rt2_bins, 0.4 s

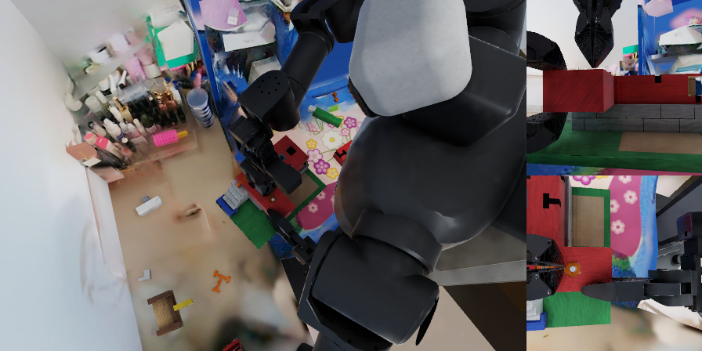R 234 59 120, -24 7 -97, 29 96 0, 0. L 207 103 74, 96 -28 -1, -1 0 -100, 44. Camera 111 304 1000, 17 -30 -94, -86 -51 0

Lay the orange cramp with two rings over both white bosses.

0 133 126 148 128 128 128 255 128 128 128 128 128 128 255
